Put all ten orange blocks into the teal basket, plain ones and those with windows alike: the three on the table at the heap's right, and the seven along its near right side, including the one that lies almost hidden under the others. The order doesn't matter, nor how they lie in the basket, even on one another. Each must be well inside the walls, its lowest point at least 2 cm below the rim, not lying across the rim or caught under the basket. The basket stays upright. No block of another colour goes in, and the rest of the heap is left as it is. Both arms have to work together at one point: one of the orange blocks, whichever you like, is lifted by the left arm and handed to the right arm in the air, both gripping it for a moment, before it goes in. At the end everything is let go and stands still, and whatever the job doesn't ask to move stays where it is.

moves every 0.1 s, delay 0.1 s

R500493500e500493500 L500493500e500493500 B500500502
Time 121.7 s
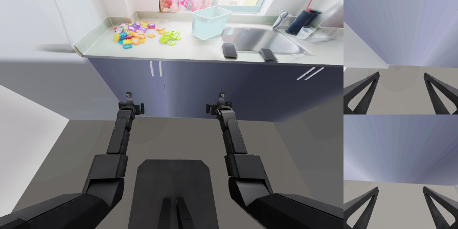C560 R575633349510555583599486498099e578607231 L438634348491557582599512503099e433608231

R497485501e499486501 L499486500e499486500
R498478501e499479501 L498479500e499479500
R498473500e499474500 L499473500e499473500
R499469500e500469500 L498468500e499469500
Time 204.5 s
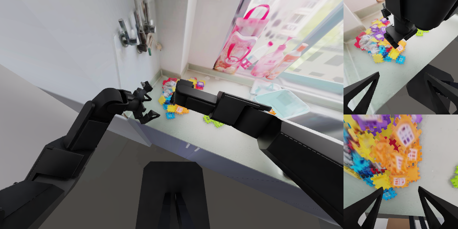C559 R514616337500599512594504467078e572564300 L480589316563570533546501411099e400584247

R502499501
R502499501
R502500500
R502500500
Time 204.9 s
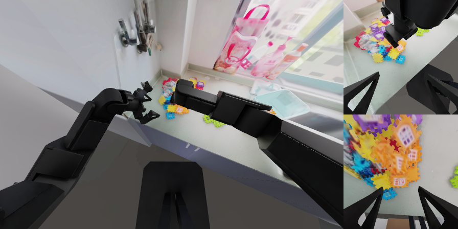C559 R514615337500599512594504467078e572564300 L480589316563570533546501411099e400584247

R502500500
R502500501
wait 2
R501506503
R500512507499501500500
R500517505498503501500
R497520500498502501500
R495522494497501501500e495511493
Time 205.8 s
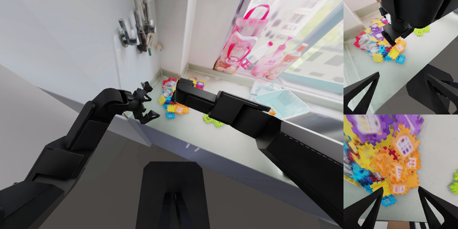C559 R516618341502599514594503466078e572565299 L480589316563570533546501411099e400584247

R496519494e496508494
R498511498
R497510497
R495509495
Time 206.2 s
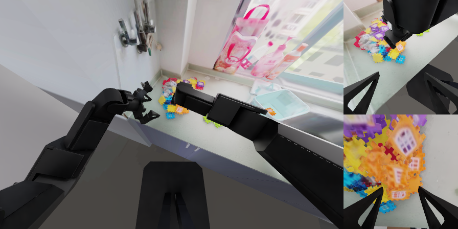C559 R516624341502599512594502466078e570567298 L480589316563570533546501411099e400584247

R494506495
R494503496500500501495
R496503496500500501495
R496503496499500501490
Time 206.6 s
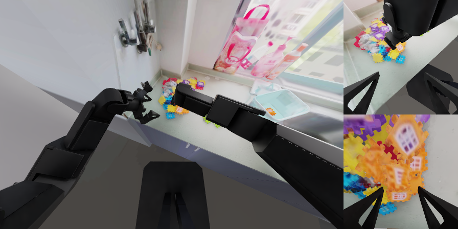C559 R515624341502599512594502466073e570568297 L480589316563570533546501411099e400584247

R496503495499500501490
R496503496499500501490
R497503496500500501490
R498501498500500501490
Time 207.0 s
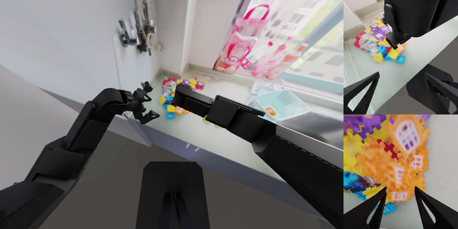C559 R514625340501599512594503466057e569568297 L480589316563570533546501411099e400584247

R500501498499500500490
R500501498499500500493
hold
hold
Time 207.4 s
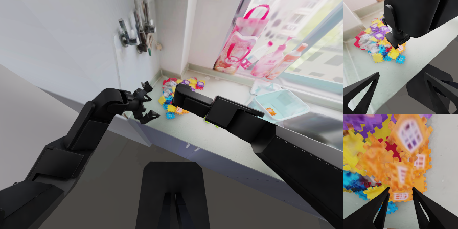C559 R514625340501599512594503466049e569569297 L480589316563570533546501411099e400584247

hold
R501501499500500500507
hold
R501501498500500500505
hold
R500501498
hold
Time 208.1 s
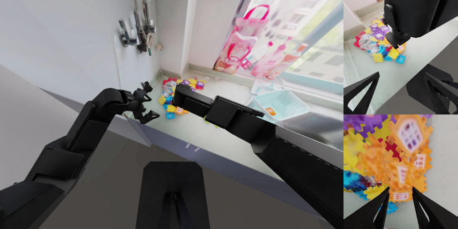C559 R514625340501599511594503465048e569569297 L480589316563570533546501411099e400584247

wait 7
R502496500
R503492501
R502485503
R502479506
R503482507
R504483511503499500500
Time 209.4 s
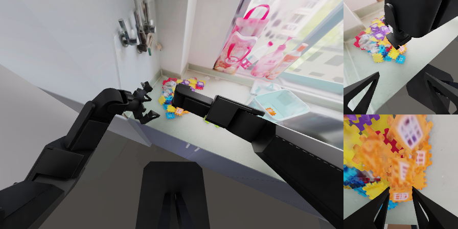C559 R514624338501600508594502465047e569568297 L480589316563570533546501411099e400584247

R504487509
R504488508
R504488509503499500500
R503488509503499500500
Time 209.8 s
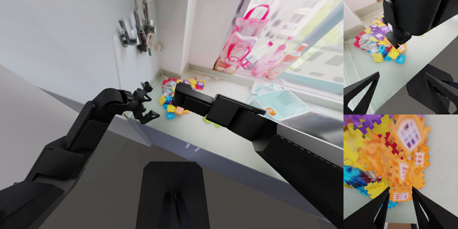C559 R514623339501600509594503465047e570567298 L480589316563570533546501411099e400584247

R502490507
R500495503
R500498500
hold
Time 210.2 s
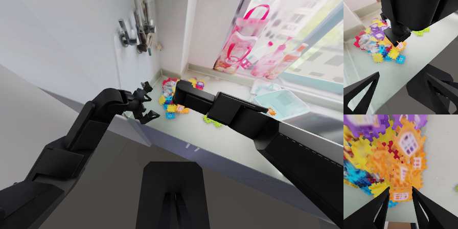C559 R515620341500599511594503466047e571565299 L480589316563570533546501411099e400584247

hold
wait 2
R501487501
R502475501
R522465505503497499500
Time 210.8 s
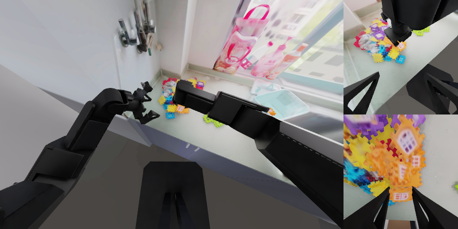C559 R515619340501600509594503465047e573564299 L480589316563570533546501411099e400584247

R542464505505495500500
R564474502505494499500
R570481498504493499500e570475481
R568481497504493500500e568474475
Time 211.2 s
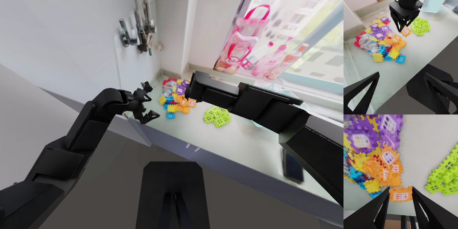C559 R533608341501599513596503472047e590554299 L480589316563570533546501411099e400584247

R569474503507492500500
R569477502506493500500
R570479500506495500500
R570483499505494500500
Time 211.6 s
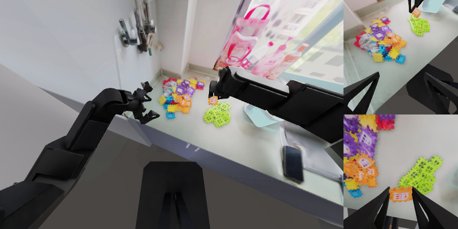C559 R565598342500597522599503487047e618542283 L480589316563570533546501411099e401584247

R571487496503494500500
R574490497503496500500
R577490500504497499500
R583494501504498498500
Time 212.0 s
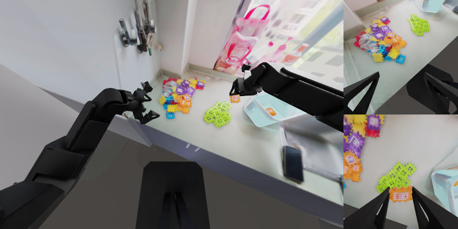C559 R587592341496596527600505500047e633534267 L480589316563570533546501411099e401584247

R585497500503498498500
R587499500503499498500
R587499501503499499500
R588500500502499499500
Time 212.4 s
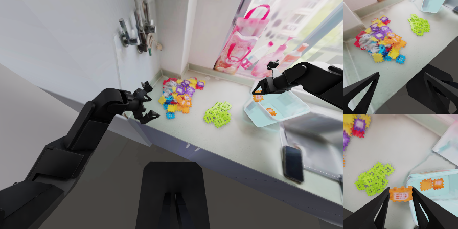C559 R615589341492594533599503513047e641525253 L480589316563570533546501411099e401584247

R591500500503501498500
R590505500504500498500e501503496
R589510500504499498500e497510506
R562540500503502500500
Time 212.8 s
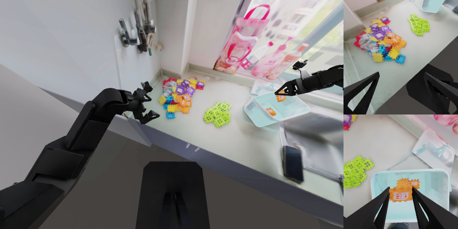C559 R649587340490591539597500525047e642524250 L480589316563570533546501411099e401584247

R530570500501501500500
R503575497
R499569493495501501500
R503546494497502500500
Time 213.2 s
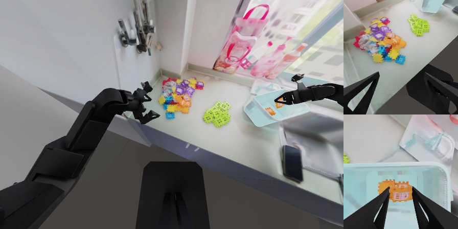C559 R655609342489590542596499527047e639531257 L480589316563570533546501411099e401584247

R506533493497503500500
R504522494497502500519
R501516494497501500519
R499511495498500500512
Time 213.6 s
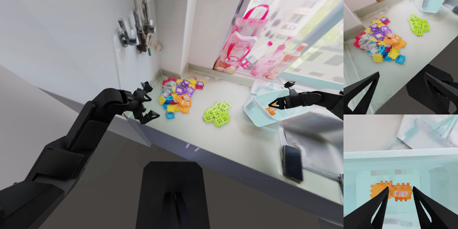C559 R657615341490590542597499525064e636535260 L480589316563570533546501411099e401584247

R499510496
R499511495
R499510495
R498509496
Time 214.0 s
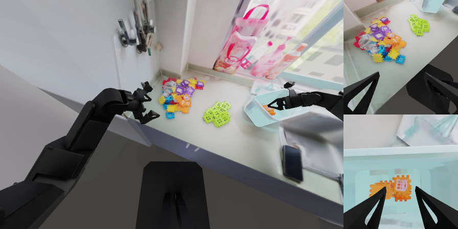C559 R657616341490590542597499525064e636535260 L480589316563570533546501411099e401584247

R498505498
hold
hold
hold
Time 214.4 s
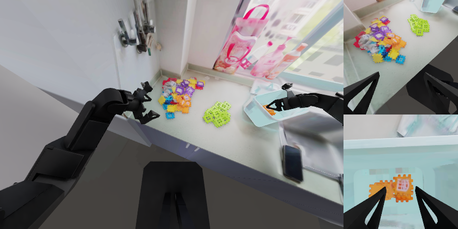C559 R656618340490591540597500525064e636536260 L480589316563570533546501411099e401584247

R500489500
R500477500
R498452502
R502432502502498499500
R490424506501492496514
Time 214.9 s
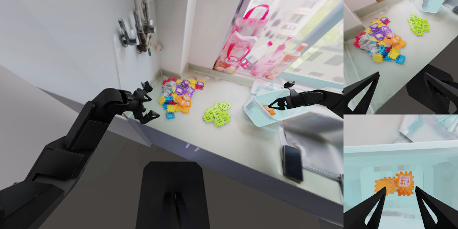C559 R656609337490593534597501525065e638531257 L480589316563570533546501411099e401584247

R474424512500487495514
R443448517501483497509
R428472515500484497500
R418489509497484496500
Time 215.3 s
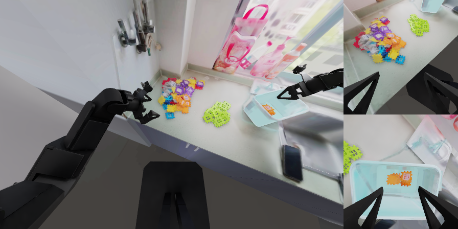C559 R643591340493596528592495539078e641525253 L480589316563570533546501411099e401584247

R416494508498484496500e494515511
R411498508497482497500e490520519
R410498508497483499500
R417496508497484497500
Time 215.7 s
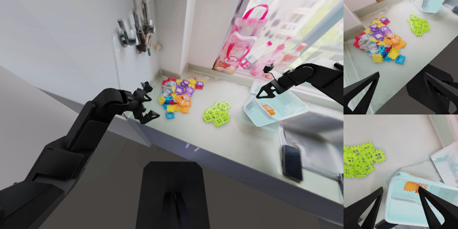C559 R614593342495598519584494554078e637531259 L480589316563570533546501411099e401584247

R419496506497485497500
R418493509498485497500
R418493508498484497500
R420494508498485497500e468500546
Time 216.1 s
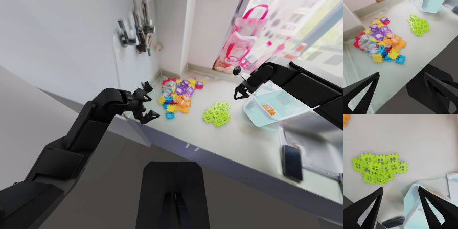C559 R588596343498599511574494567078e630537271 L480589316563570533546501411099e401584247

R421495507498486496500e464495548
R424494506497485495500
R422496506496485497500
R425499507496487496500
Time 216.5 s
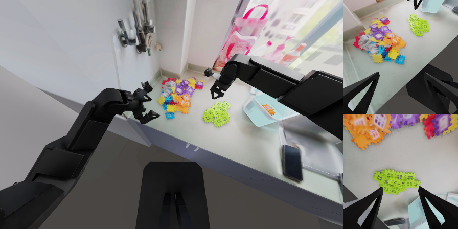C559 R554598345502600503558496582078e612539291 L480589316563570533546501411099e401584247

R431499510497489495500e443482545
R434499510497489494500
R435501511497489494500
R453513507497492497500
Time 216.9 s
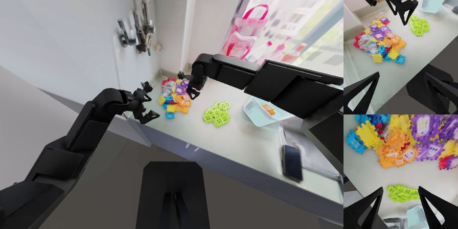C559 R526600347509600498543498590078e591537306 L480589316563570533546501411099e400584247

R475521506498496497500e463490515
R500520507e484487508
R509513508501501496500
R505505507
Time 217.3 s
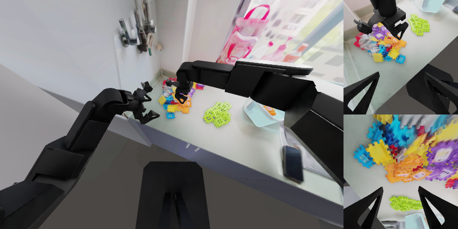C559 R520610347511599495540500592078e578537311 L480589316563570533546501411099e400584247

R502505505
R501503503e494488504
R500499503e495486505
R501493504
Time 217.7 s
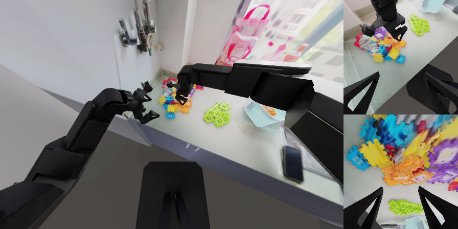C559 R520614347511599495540500592078e577536311 L480589316563570533546501411099e400584247

R498488509
R498489508
R498490507
R499492505
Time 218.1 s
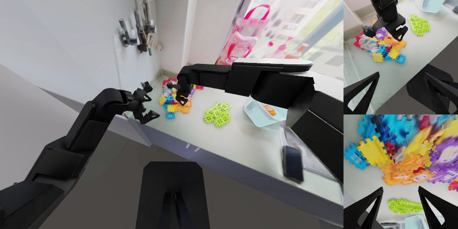C559 R520613347512599495539499592078e577535311 L480589316563570533546501411099e400584247

R500495503
R499497501
R499498501
R499498501
R500498501
R500498500
R500498500
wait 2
R499499500501500505495
R498500500501500510495
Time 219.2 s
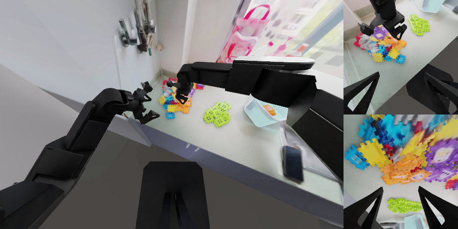C559 R519612348511599497539498592078e577534311 L480589316563570533546501411099e400584247

R501502498502500516494
R505506496502501520500e533506488
R507511492501500517500e528509488
R504516488499500512500
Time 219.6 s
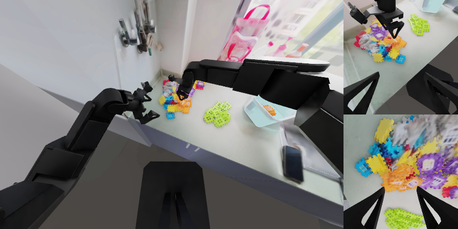C559 R517610352487599505540501592071e584534309 L480589316563570533546501411099e400584247

R499517487498499506500
R500517490
R501512493
R503510493
